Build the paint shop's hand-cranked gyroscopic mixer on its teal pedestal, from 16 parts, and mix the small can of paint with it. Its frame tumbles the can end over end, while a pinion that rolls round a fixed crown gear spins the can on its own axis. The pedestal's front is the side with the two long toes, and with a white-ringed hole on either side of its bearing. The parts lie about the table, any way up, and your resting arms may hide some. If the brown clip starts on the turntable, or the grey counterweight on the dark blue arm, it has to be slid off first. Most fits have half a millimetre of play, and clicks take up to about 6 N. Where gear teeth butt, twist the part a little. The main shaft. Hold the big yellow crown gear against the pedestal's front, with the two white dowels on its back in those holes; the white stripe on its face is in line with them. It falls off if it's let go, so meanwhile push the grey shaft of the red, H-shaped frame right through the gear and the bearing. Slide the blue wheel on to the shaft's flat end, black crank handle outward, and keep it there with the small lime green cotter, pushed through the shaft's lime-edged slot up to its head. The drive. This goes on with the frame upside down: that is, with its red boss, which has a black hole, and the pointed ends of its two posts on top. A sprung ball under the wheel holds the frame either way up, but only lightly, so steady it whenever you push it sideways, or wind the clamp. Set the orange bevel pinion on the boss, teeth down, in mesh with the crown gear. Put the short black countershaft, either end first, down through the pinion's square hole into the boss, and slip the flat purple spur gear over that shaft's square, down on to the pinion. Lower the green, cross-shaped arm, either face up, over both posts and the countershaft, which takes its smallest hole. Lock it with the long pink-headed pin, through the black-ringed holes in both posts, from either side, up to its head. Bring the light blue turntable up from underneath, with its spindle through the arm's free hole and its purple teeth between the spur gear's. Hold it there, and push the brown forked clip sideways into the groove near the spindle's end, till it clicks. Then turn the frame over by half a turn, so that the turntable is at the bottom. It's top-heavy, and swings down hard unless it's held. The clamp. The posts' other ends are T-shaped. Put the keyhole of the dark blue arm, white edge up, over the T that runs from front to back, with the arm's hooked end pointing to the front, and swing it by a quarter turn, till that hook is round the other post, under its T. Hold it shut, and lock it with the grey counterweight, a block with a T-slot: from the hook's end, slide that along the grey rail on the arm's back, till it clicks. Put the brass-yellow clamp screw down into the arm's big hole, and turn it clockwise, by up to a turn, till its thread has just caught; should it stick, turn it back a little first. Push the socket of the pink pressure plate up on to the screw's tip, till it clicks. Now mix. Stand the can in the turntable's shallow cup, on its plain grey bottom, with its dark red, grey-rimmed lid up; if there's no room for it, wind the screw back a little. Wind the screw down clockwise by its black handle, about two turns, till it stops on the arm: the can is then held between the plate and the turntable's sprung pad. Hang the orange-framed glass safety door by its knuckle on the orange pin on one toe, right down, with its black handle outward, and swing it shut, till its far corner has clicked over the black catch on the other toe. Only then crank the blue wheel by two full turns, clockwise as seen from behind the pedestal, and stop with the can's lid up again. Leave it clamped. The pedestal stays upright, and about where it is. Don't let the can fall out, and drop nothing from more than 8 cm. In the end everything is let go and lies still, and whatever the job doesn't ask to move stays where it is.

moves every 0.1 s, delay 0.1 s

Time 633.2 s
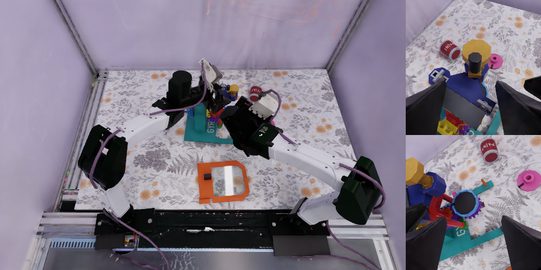C560 R537681381523539589587534463063 L517679396587516547547504412061

R506480482482477489481 L478494460503491498500
R506480481484477490500 L480503465503490498500
R507479480486477491500 L483504466504489498500
R507477479488477492500 L481502467505489497500
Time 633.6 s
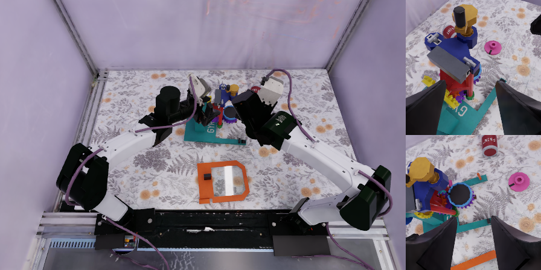C560 R540674378513550586595520474044 L507686385581520555555504417061

R503478486489474492500 L484504474506485496489
R499481492490471492500 L489508482507482495489
R496489495492476494500 L496501491507486495492
R491491499493474494500 L502507498506483495500
